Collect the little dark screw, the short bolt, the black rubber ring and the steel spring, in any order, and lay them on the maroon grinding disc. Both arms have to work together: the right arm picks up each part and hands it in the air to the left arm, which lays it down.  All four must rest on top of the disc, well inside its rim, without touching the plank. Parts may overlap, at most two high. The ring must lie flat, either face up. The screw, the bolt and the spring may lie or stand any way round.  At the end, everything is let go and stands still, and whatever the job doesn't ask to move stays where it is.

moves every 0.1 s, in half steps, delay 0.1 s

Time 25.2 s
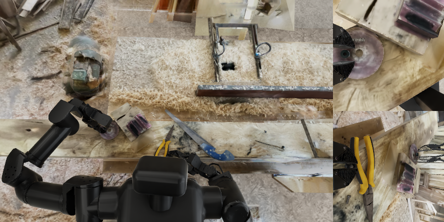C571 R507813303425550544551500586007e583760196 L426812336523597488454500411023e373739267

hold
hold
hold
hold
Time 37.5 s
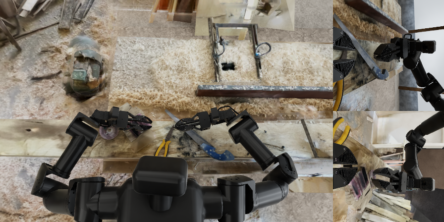C571 R513786331402515486485495599004e613755267 L489785334597525496495503400016e391767258

R465490513490524523497 L572498500492492454500
R468488504495514514497e482528479 L550498502496496476500
R476492498497504508497e485522489 L534502499498498494500
R488490503 L514498503
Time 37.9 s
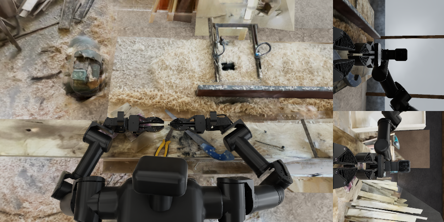C571 R507785333400502499499500600004e610760262 L502784334600500500500500400016e404778255

R496494504 L506496500
R498494502 L500496502
R500494502 L500496500
R500494502 L500496500
R500494502
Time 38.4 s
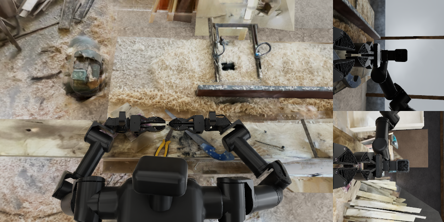C571 R506785333400501500500501600004e610761262 L503784334600500500500500400016e405778255

R500494502
R500496502
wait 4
L506502502
L510504501
L514504501
L514506499
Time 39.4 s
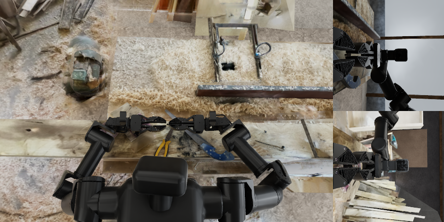C571 R506784333400500500500500600004e610761262 L504784334600500500500500400016e405778255

L510504499
L508504499
L506502502
L504502500
